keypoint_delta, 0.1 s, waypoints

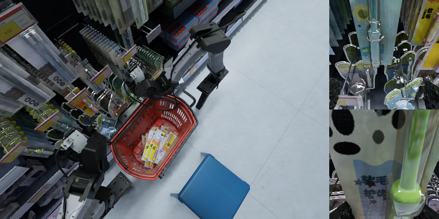R -175 684 433, -75 22 62, 64 1 77, 52. L -333 634 128, -68 42 60, 67 0 75, 83. Camera 1239, 0 93 36, 100 0 0

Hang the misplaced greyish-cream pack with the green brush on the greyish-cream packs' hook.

R498507504522503525469502465 L500500500504501503496499498
